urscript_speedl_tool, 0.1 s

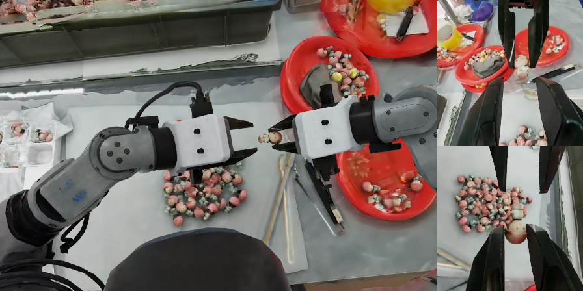R 80 474 159, -76 64 6, -18 -30 94, 16. L 37 460 152, 89 39 23, 13 26 -96, 27. Camera 675, 0 95 30, 100 0 0

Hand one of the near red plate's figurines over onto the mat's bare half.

speedl(in_tool([0.000, 0.000, 0.000, 0.00, 0.00, 0.00]), a=5) # right
rq_move(255) # right
speedl(in_tool([0.000, 0.005, 0.017, 0.00, 0.00, 0.00]), a=5) # left
rq_move(174) # left
